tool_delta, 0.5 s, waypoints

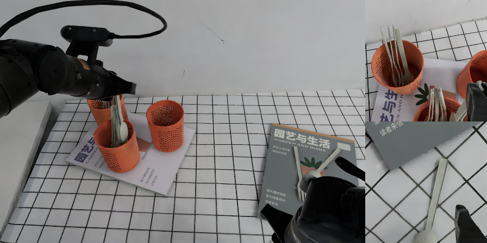R 177 509 148, 11 99 10, 68 0 -73, 24. L -152 350 415, 18 72 67, 97 0 -26, 2. Camera 580, -3 74 67, 100 4 0

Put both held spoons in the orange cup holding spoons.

R501468537498484522503 L453503531500503500498
